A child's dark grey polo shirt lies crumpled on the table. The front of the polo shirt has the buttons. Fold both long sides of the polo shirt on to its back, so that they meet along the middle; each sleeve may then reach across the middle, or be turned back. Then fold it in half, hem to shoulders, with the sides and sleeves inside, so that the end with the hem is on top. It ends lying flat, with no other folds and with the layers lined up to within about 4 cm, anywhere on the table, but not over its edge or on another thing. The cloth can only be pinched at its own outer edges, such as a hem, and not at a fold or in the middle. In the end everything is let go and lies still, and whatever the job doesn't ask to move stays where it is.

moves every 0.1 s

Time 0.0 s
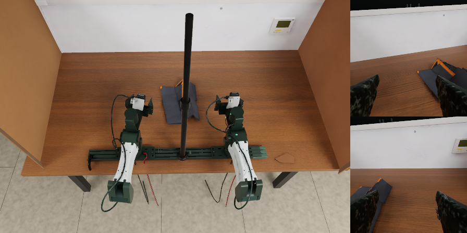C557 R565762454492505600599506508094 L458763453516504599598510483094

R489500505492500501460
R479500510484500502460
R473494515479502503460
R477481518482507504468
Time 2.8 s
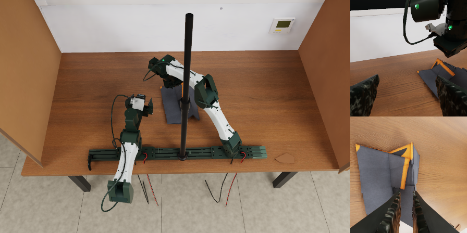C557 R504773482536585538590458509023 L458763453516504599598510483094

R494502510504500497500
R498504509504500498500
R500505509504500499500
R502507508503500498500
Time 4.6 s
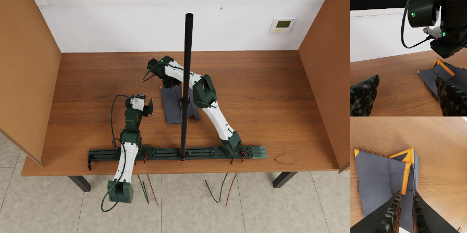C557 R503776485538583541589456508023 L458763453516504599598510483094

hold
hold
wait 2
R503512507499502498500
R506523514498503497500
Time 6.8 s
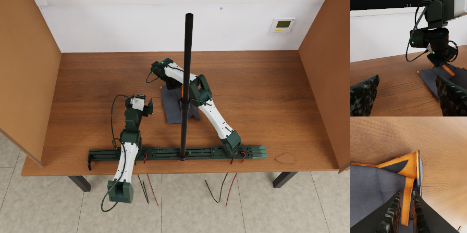C557 R509793495547582533586449503023 L458763453516504599598510483094

R503500497
R503498498
R502496499
R501495499
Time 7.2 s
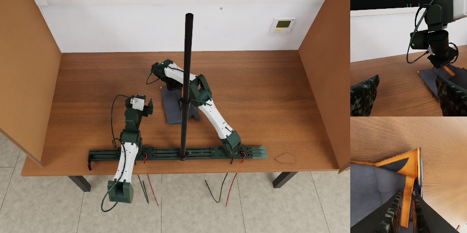C557 R510794494549581532585447504023 L458763453516504599598510483094

R501494500
R500493501
R499493501
R499493501
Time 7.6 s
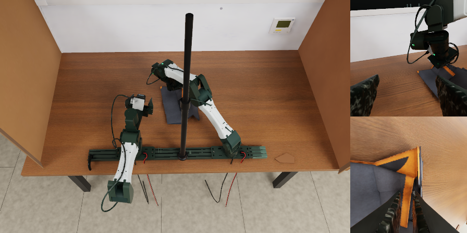C557 R510794494549581532585447504023 L458763453516504599598510483094

R499494501
R500497500
hold
hold
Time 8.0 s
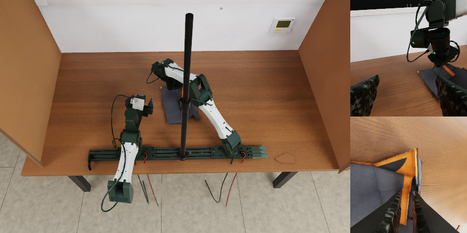C557 R510793494548581533585448504023 L458763453516504599598510483094

hold
hold
R501503502
R502505503502499500500
R504507504
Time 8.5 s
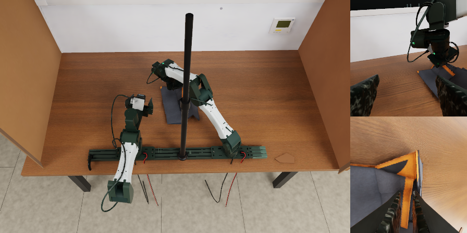C557 R510794495547581534586449503023 L458763453516504599598510483094

R505506501501498498500
R503502501
R502499500
R500497500
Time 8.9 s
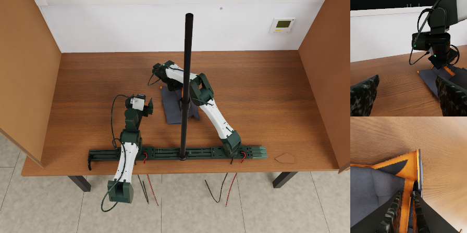C557 R511795495548580535585448504023 L458763453516504599598510483094

R500498500
R500498500
hold
hold
hold
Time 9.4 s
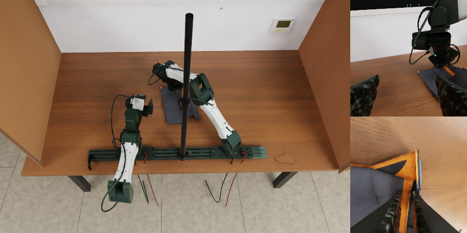C557 R511795495548580536585447504023 L458763453516504599598510483094

hold
hold
hold
R499500500500500500477
R499500500500500500477
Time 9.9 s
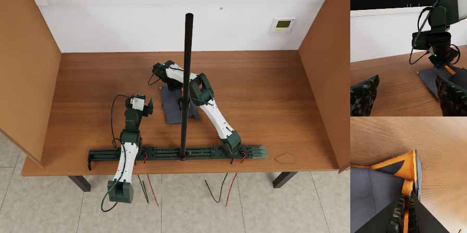C557 R511795495548580536585447504013 L458763453516504599598510483094

R499500500500500500488
R499500500500500500489
R499500500500500501489
hold
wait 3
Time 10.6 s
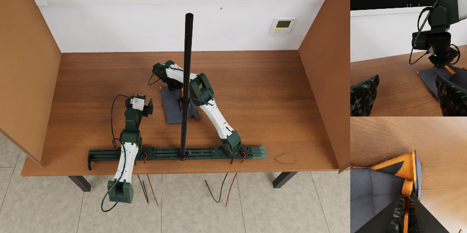C557 R511795495548580536585448504012 L458763453516504599598510483094

R504486500502501502490 L501500502500500501460
R510472499503502503490 L501500504500500501460
R514459499505502504490 L501500505500500502460
R512467500504502503490 L501500503500501502473
